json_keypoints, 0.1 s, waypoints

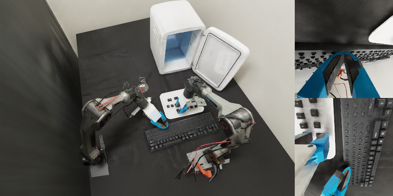R 284 -171 30, -1 -1 -100, -98 -20 2, 27. L 173 -75 31, -39 -55 -73, 64 -74 22, 0. Camera -135 26 955, 48 0 -88, -2 -100 -2
{"right": {"points": [286.0, -169.8, 149.9, 307.6, -165.8, 29.5, 261.1, -175.4, 30.3]}, "left": {"points": [220.2, -8.9, 118.9, 179.2, -82.8, 33.1, 166.5, -68.0, 28.8]}}

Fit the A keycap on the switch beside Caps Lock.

{"right": {"points": [284.9, -170.5, 145.2, 306.4, -166.9, 24.7, 258.7, -176.8, 25.7]}, "left": {"points": [219.2, -9.2, 100.0, 177.9, -79.3, 11.3, 165.2, -64.3, 7.5]}}
